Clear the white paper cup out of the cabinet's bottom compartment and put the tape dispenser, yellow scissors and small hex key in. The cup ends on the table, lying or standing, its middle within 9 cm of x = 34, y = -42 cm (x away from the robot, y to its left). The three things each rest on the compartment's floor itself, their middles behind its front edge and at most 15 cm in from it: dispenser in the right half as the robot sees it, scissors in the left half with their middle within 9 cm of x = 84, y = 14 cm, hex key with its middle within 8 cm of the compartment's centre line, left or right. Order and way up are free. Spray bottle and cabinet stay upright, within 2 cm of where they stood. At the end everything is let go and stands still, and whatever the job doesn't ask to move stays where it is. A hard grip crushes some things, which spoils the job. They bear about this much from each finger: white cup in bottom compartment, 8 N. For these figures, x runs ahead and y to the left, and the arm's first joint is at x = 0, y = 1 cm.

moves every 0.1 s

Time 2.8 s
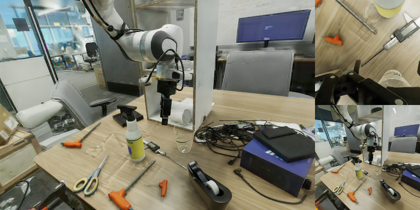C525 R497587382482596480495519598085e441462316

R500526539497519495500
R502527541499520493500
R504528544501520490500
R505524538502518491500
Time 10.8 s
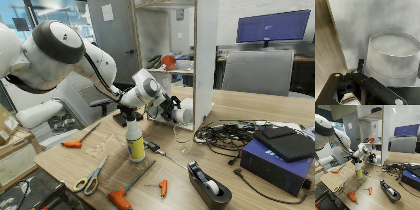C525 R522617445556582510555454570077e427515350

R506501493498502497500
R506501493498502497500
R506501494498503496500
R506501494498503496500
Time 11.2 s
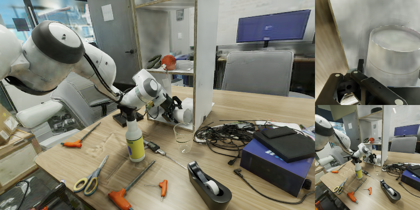C525 R523617443558581508554454570077e426515350

R506501494498503496500
R507501495498503496500
R506501497498502497500
R504501499
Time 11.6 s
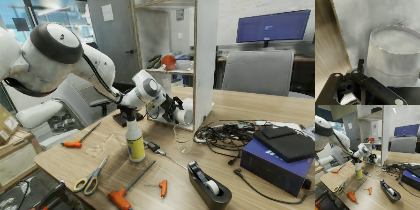C525 R525617441560580504555454570077e425516351

R503501501
R503501502
R503501502
R503501502
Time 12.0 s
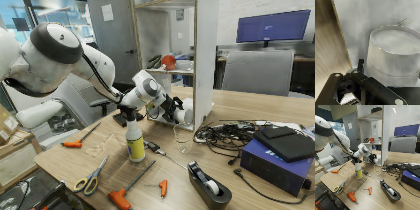C525 R525617441561579504555454570077e425516351

R502501503
R502501502
R502500502
R502500501
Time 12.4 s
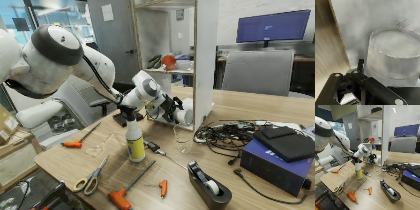C525 R525617441562579504555454570077e425517351

hold
hold
hold
hold
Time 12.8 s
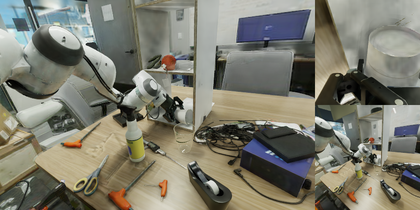C525 R526617441562578504555454570077e425517351

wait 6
R500501500
R501502500
R502502499500500499500
R503502498
R503501498
R503501498
R502498498
R500495497
R496489495
R492484493
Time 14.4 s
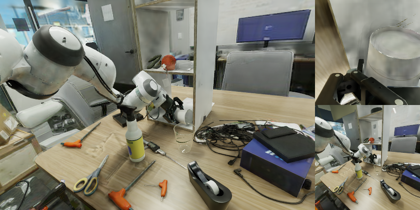C525 R526617441562578503554454570077e425517351

R486478491
R482473489
R484476489
R488482489
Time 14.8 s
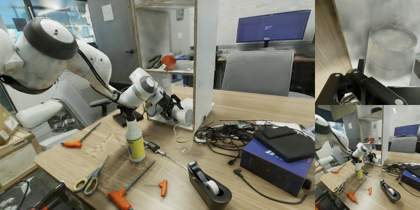C525 R522613441562578503554454570077e422513351

R494488488
R498492489
R500493490
R499495490
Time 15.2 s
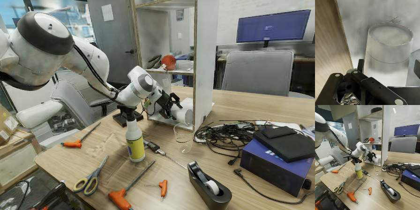C525 R521610441563578504554453570077e420510351

R499499490
R499502491
R500503494
R501502497
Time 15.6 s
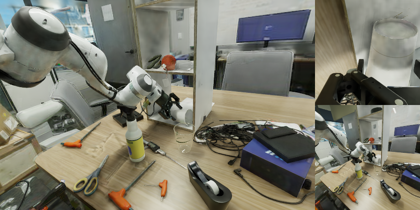C525 R520610438562578504554453570077e419508350

R502501500
R502500502
R501500502
R501500502
R501500502
R501500502
R501500502
R501500502
R501500502
R501500502
R501501502
R501501501
R501501500
R502502500
R501502500
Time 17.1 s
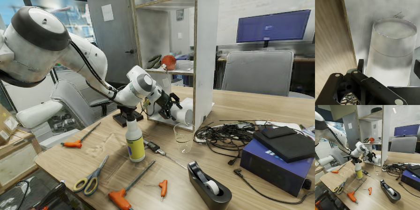C525 R521610438562578504554453570077e419508350

R501502500
R500502500
R500502500
R500502501
R501504502500497501509
R502505503502494503509
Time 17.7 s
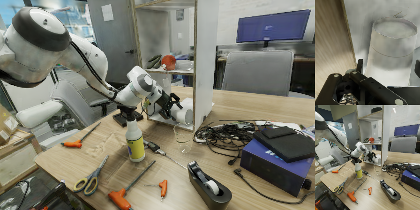C525 R521610438562578504554453570082e420509350

R503507505503489505506
R504508506505485507500
R504508505504485507500
R502506503504486507500
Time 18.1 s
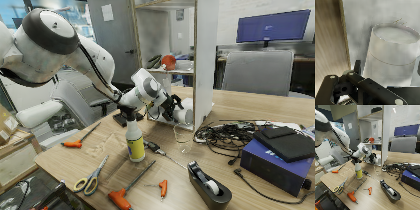C525 R524614441559580513548452573085e424509350

R498504502503490506500
R494503503502493505500
R492502503501495503500
R492502505500496502500
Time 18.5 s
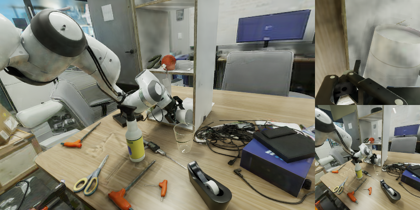C525 R525617441555582519545453576085e429509349

R494503505500497502500
R496504505500497501500
R498504503
R499503502
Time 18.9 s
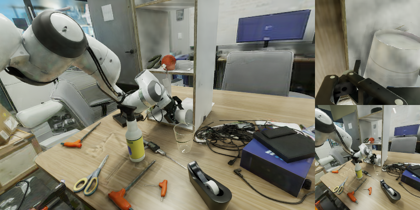C525 R524617442554582519545453576085e430510349

R499503502
R499502501
R499502501
hold
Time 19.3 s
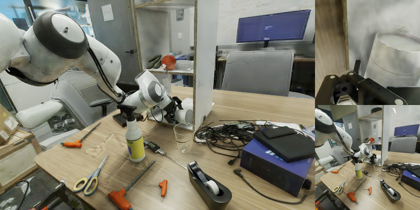C525 R524618443553582519544453577085e430510349

hold
hold
hold
R500500501501500500492
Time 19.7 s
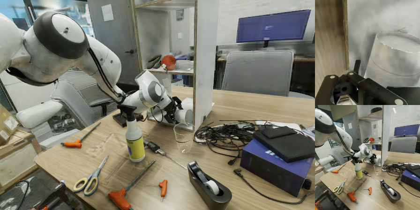C525 R524618443553582520543453577084e430510349

R500500500501500500492
R500500500501500500495
hold
hold
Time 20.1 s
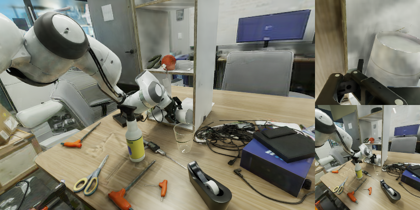C525 R524618443553582521543453577077e430510349

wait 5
R501500497
R504500495
R505500493
R507500492
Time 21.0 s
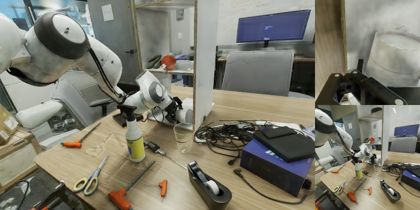C525 R525618443554582521543452576077e431510349

R506500492
R505500492
R503500492
R501499492
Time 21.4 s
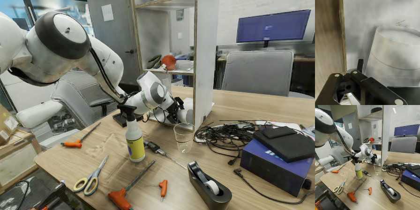C525 R527618442554581522543451576078e431510348

R500497492
R500495491
R499492489
R498489487
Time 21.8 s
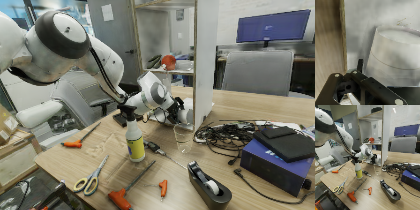C525 R527618441554581522543451576078e432510348

R494481486
R491474486
R490476488
R490481489
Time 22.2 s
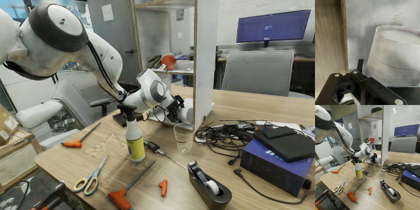C525 R527614440553582522543451576078e431506348

R492487490
R495491491
R497493492
R498493493
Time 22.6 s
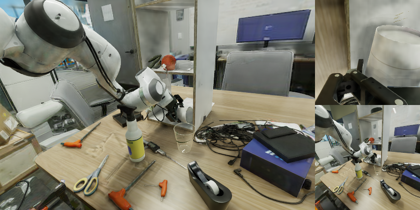C525 R526613438553582522544452576078e430503347

R498493494
R498494496
R498496498
R499498499
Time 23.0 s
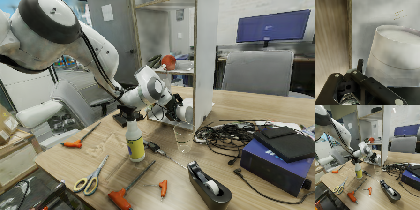C525 R525611437553582521543452576078e428501347

hold
hold
R501502500
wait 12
R491498494497502503500
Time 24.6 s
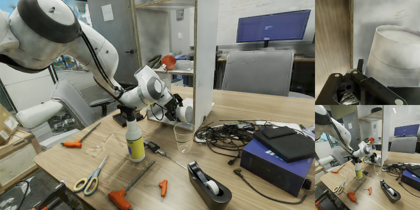C525 R525611437553582521543453577078e428501347

R480495487494504506500
R468490481492506508500
R457484477491506511500
R453481474492507512500
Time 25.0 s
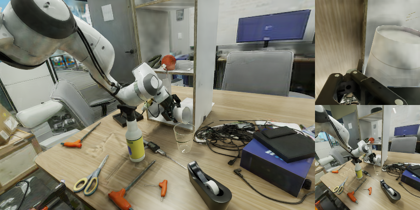C525 R519610433550586511549462578078e426497346

R450479469492507513500
R450479465491507514500
R448480463491507514500
R457484470493505512500
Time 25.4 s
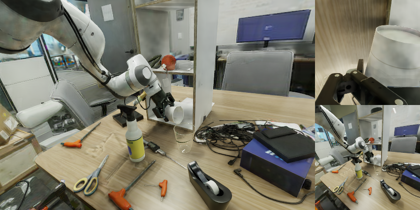C525 R508605426542591499557475578078e422488343

R457483470493505512500
R456482469493505513500
R454479466492505514500
R460482473494503512500
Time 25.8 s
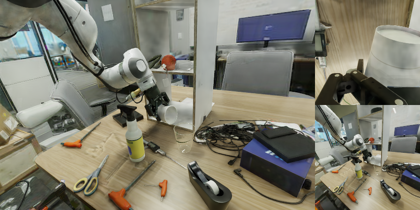C525 R499601419534593489563486577078e420481340

R457471468490502511500
R454462461486502511500
R469448459485498506500
R488437460486493501500
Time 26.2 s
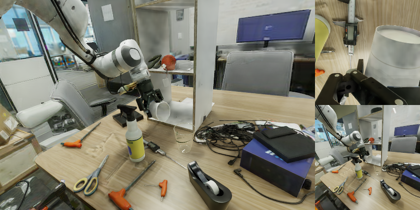C525 R490591410528593475564502577078e417474336

R511444464492490498500
R524457466497489497500
R530470467500490498500
R521483474501492499500
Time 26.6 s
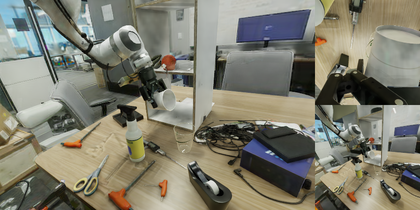C525 R499577402535589472557504582078e417466329

R519490475504493500500
R520493474505493500500
R524494469506493500500
R518495474505494501500
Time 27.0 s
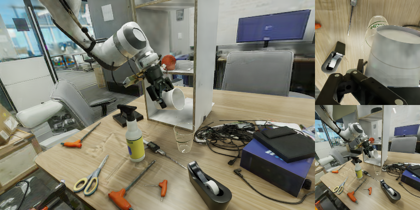C525 R508574394539589474553501585078e418462325

R517496470506495502500
R516498468506495502500
R518499464506495502500
R512500471505496502500
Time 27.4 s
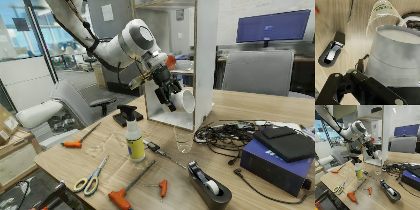C525 R516574385540589477551499586078e421459320

R512501469505497503500
R512501468506497503500
R515502464506497502500
R511502470506497502500
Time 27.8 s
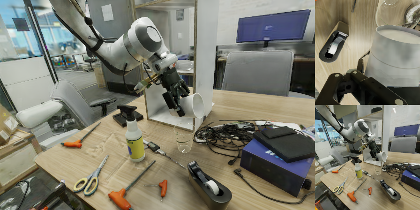C525 R521574377540589478551498586078e423457317

R511502468505497502500
R511502468505497503500
R514503464506497503500
R510502471505498502500
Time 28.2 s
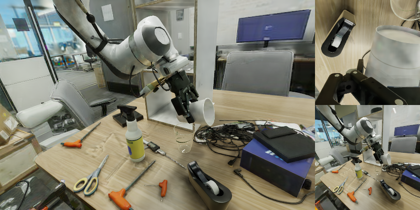C525 R528575365539590480551497586078e426455312

R511501469505498502500
R511501469505497502500
R514501466505497502500
R510501472505497502500
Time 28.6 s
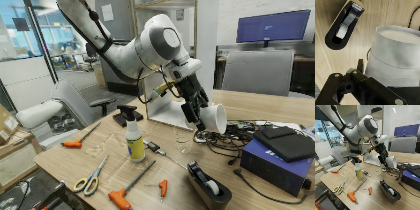C525 R533576356538590480551497586078e428454310

R511500470505497502500
R512500469505496501500
R515500465505496501500
R510500472505497501500
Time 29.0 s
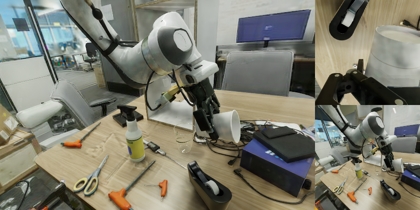C525 R540577344538591482550497587078e432453307

R510500470505497501500
R510501469505496501500
R512502465505496501500
R508501472505496501500
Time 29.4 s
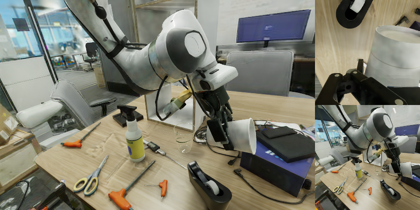C525 R546578333538591482548497587078e434452304

R507503470506496500500
R505505470507496500500
R506507465508496500500
R503506472508497501500
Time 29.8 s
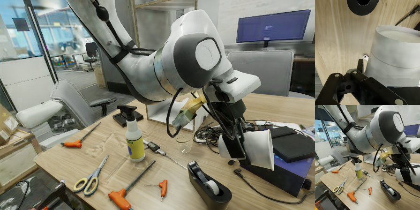C525 R550580322539591485546495589078e438452301

R500508471509496501500
R498510472510496501500
R497512471511496500500
R495513468511496500500
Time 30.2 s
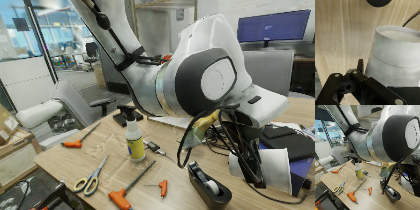C525 R551584311538592491544491589078e442453296

R494514468511496500500
R492514470511497500500
R492513471510498499500
R491514471509499498500
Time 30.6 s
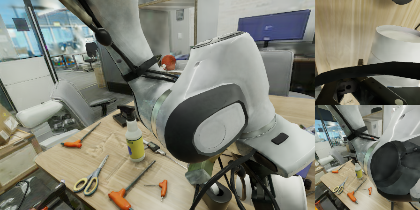C525 R551591301536593499542485589078e449454288

R491515469508500498500
R491521468505502499500
R492526467502504499500
R493531468500506499500
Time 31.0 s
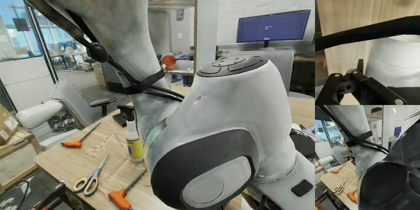C525 R548597290535594502544482588078e454455281

R495526480500505499500
R497528482497507500500
R499529480494510502500
R503528482490513503500
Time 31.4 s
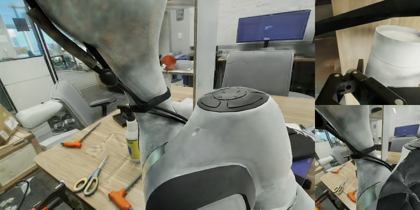C525 R545606282531595496551487585078e458459285

R506527488488515505500
R509525495489514505500
R511522498491512504500
R512521496494508502500
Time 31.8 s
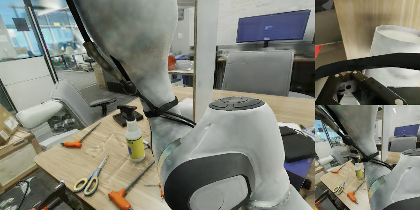C525 R546613281524596484559498581078e460465298

R511519492497506500500
R509517491499504499500
R507514492500504499500
R507511495501503498500
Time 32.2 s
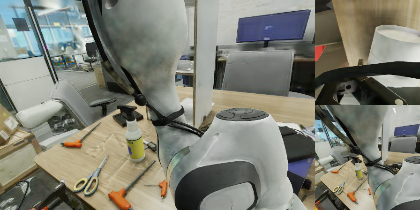C525 R547618279522595480561503579078e464470302

R507510498501503498500
R506508500502503498500
R506509500502503498508
R506509500502503498508
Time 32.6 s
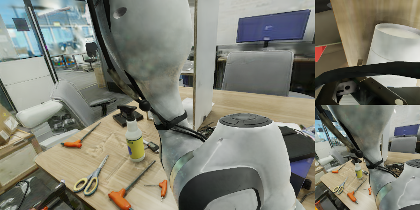C525 R548620279522595479561503579079e465472302

R505507500502502497506
R505505501502502497500
R504503502502502497500
R504502502502502497500
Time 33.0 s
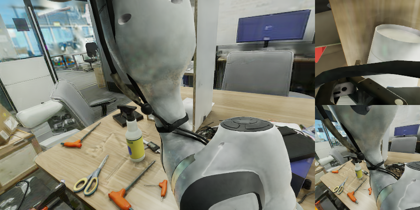C525 R548622278521596479562503579085e466473302

R504501502502502497500
R504501501502502497500
R503501500501502498500
R502501500
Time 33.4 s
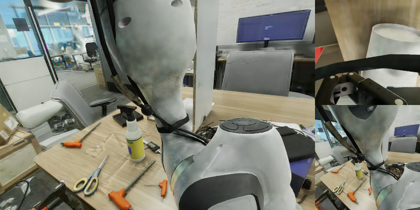C525 R549622278523595480563501578085e467473302

hold
hold
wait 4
R497489502
R494479504
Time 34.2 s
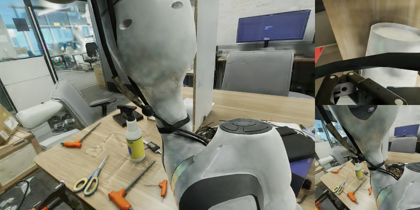C525 R550622279523595480563501578085e466473302

R490463507
R485450510
R469442518501496501500
R455439526502492501500
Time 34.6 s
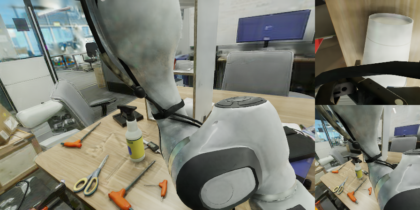C525 R551613281527594479562500578085e461469304

R444455531503490502500
R437473532503489502500
R436487531503489502500
R452494520503492502500
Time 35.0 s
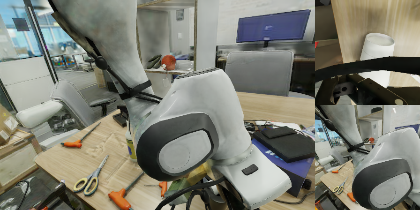C525 R538603292530594484553498585085e446458304

R455497519503492501460
R458497520503491500460
R455497525503490499460
R461497521502492499465
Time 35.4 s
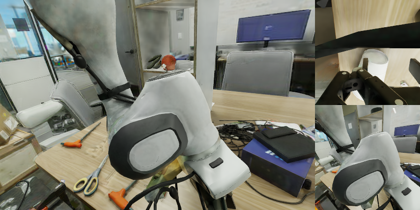C525 R529603299532594487546496589060e441456305

R459498523502491499474
R459499524502490499483
R455499527503489498492
R462499520503492499500
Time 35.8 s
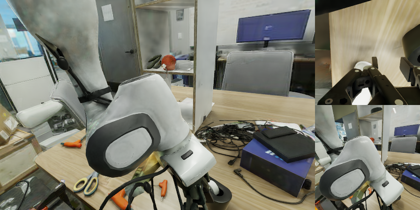C525 R520604307536593491536495593038e436456308

R461500521502492499500
R461500522501492498500
R458501527501491497500
R465502520500493498500
